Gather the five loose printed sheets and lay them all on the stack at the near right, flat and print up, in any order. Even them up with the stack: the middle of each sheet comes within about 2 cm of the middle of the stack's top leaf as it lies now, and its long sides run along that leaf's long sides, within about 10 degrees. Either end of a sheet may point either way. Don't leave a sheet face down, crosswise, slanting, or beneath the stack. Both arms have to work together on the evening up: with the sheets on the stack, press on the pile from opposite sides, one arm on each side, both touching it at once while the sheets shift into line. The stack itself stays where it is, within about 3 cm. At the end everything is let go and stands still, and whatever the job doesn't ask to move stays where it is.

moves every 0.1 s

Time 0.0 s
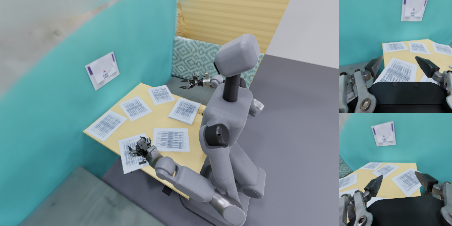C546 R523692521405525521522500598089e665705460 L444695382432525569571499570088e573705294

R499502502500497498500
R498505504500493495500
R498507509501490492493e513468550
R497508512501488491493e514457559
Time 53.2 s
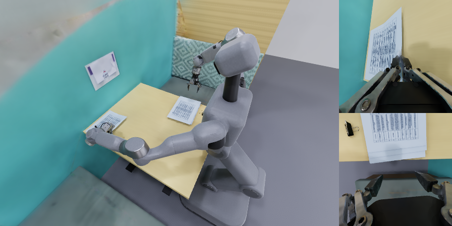C546 R557731544491598484409499542088e616596518 L386741435494570571575550458009e467662340

hold
hold
hold
hold
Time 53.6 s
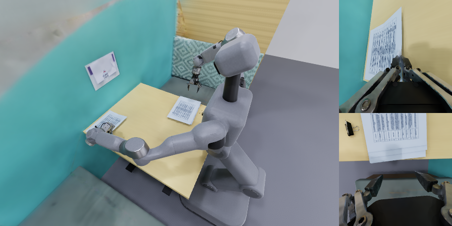C546 R557731544491598484409499542088e616596518 L387741435493570571576550458009e467662339

hold
L507500503500500499493
L513500506499500498493
L522500510499500497493
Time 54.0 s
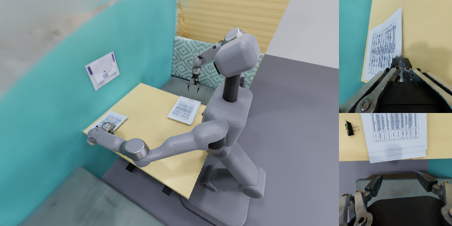C546 R557731544492598484409499542088e616596518 L390742436494571571577548458009e468662337

L527499513499500497493
L532498515499500497493
L535498518499501497493
L537498518499501497493
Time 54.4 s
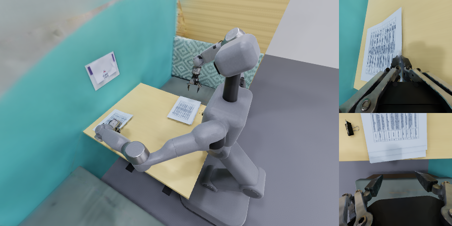C546 R557731544492598484409499542088e616596518 L401742441496572569580544458009e469661332

L536498517498500497493
L536498516498500496493
L536497518499501496493e502505495
L534498516499501497493e503507496
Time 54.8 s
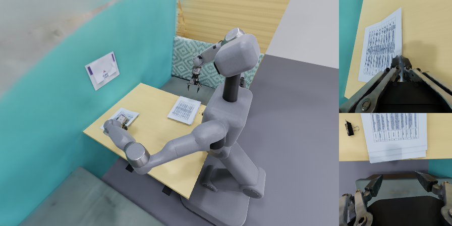C546 R557731544492598484409499542088e616596518 L415742447499575567582538458008e469661329

L535499516499500496493
L535499516499500496493
L535498516499501497493
L534499516499501497493
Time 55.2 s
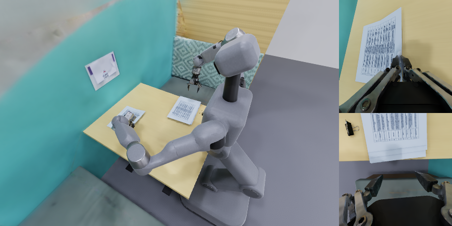C546 R557731544492598484409499542088e616596518 L428742453503576565584533458008e470662329

L535499516499500496493
L536500516498500496493
L536499517499501496493
L535498517499501496493e501509505
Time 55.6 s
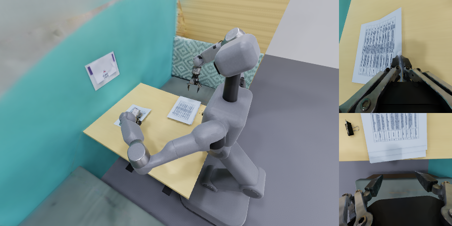C546 R557731544492598484409499542088e616596518 L441742459506577563586528458008e469663330

L534499515498500496493e501511506
L536499517499500496493
L536499517499501497493
L536499515499501497493
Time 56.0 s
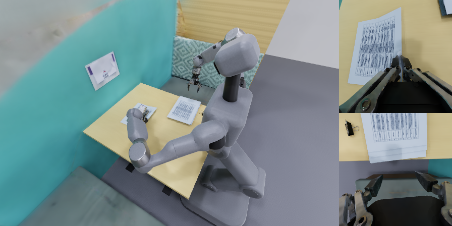C546 R557731544492598484409499542088e616596518 L454742464510579561588522457008e470666333

L536498515499500496493
L535498515499500496493
L535497515499501496493
L535495514499501496493
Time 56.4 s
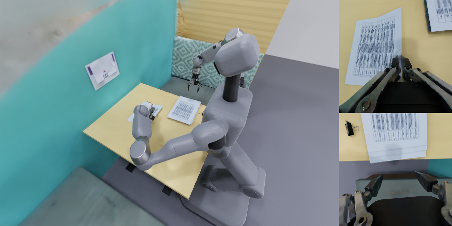C546 R557731544492598484409499542088e616596518 L467741470514579559589516457008e469668337

L535494514499500496493
L535492514499500497493e496494514
L535492513499501497493e495491515
L533493511498501497493
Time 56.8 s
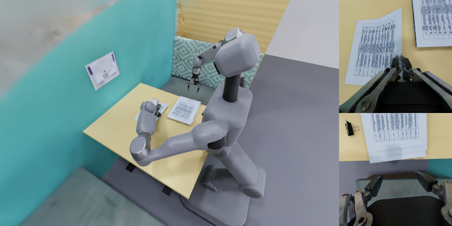C546 R557731544492598484409499542088e616596518 L481739475518580558590511458008e468667342

L534494511498500497493
L535495512499500497493
L536497511499501497493
L534500508498501497493e494476520
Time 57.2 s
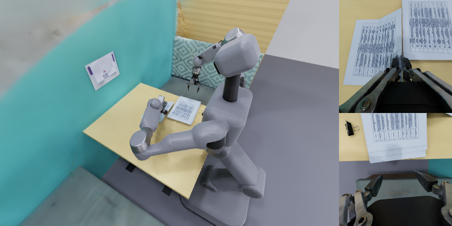C546 R557731544492598484409499542088e616596518 L495737479522580556591505458008e467663348

L534500507498501497493e495478521
L533500507498501498493
L535500506498501497493
L536500505498500496493e499487520
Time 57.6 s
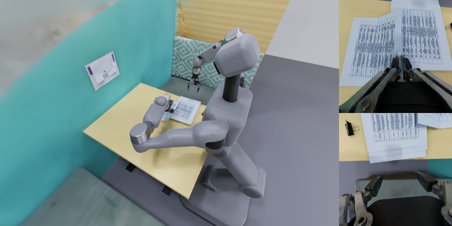C546 R557731544492598484409499542088e616596518 L509737482526580554591499458008e466658356

L535500504498500497493e499487519
L535500503498501498493
L536500501498501497493
L536500499499500496493
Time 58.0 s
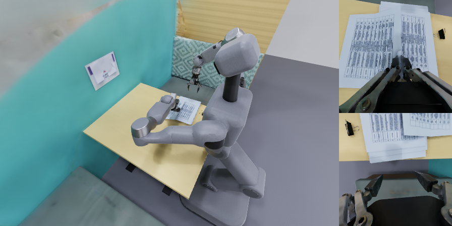C546 R557731544492598484409499542088e616596518 L522737483529580553591494459008e466656363

L537501498499500496493
L538501495498501496493e501494516
L537501494498501497493e501490516
L533502492498501498493
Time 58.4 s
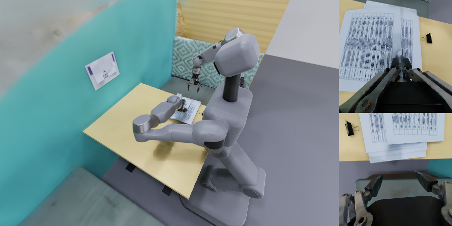C546 R557731544492598484409499542088e616596518 L536737482533580551591488460008e466655368

L533503491498501497493
L523503494
L519503495500500498493e500485511
L517503495500500498493e500478512
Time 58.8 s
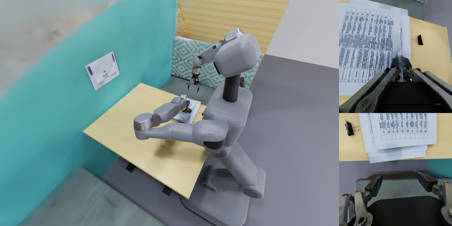C546 R557731544492598484409499542088e616596518 L546738480536579550590484460008e467654371

L515505492
L512504494499500499493
L510502496e501483510
L508502497e502477512
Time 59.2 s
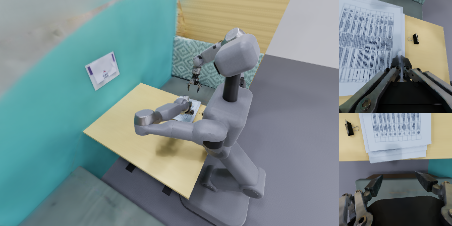C546 R557731544492598484409499542088e616596518 L551739478538578549590482460008e467650374

L505501497
L506501496499501500493
L508501497
L507501497499500499493e502488507
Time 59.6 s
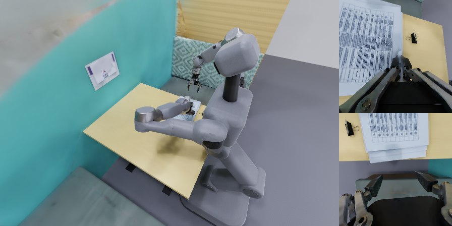C546 R557731544492598484409499542088e616596518 L553740477538579549590482459008e468647376

L507501497e502486508
L502501498
hold
hold
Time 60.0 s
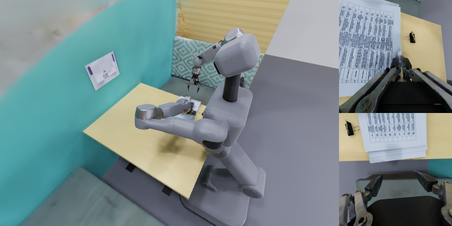C546 R557731544492598484409499542088e616596518 L554740476538579548590481460008e468644378

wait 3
L500500500500500500517
L500500500500500500517
L500500500500500500514
L500500500500500500505
